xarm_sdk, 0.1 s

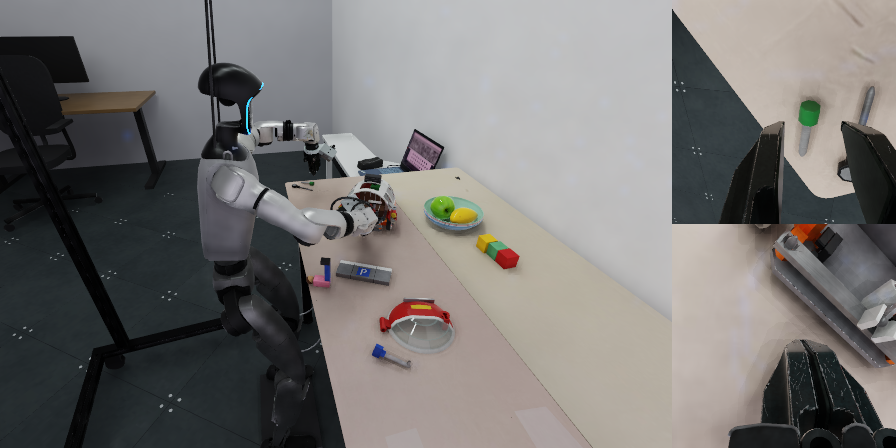R 345 -15 24, 17 69 -70, 92 14 36, 0. L 272 363 71, 12 16 -98, -55 -81 -20, 30. Camera 69 -845 587, 20 83 -53, 97 -23 0
right.set_servo_cartesian([344.6, -15.4, 23.8, 152.7, -37.7, 116.2])
right.set_gripper_position(0)
left.set_servo_cartesian([271.9, 363.0, 70.9, -168.4, -0.5, -34.0])
left.set_gripper_position(313)

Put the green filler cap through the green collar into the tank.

right.set_servo_cartesian([344.6, -15.4, 23.9, 152.7, -37.7, 116.3])
left.set_servo_cartesian([265.9, 369.8, 66.1, -167.8, 3.4, -31.7])
left.set_gripper_position(308)
